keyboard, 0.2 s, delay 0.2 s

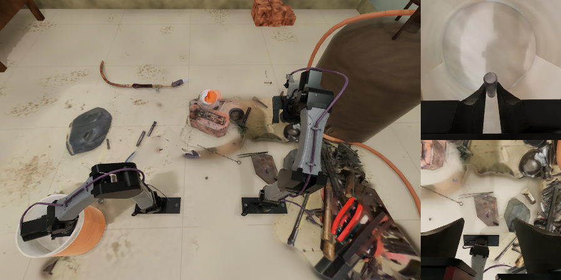R 314 635 470, 0 86 50, 100 -1 2, 87. L -519 882 91, -37 93 -2, -13 -3 99, 18. Camera 944, 1 86 51, 100 -2 0

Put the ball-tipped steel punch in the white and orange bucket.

L> z13
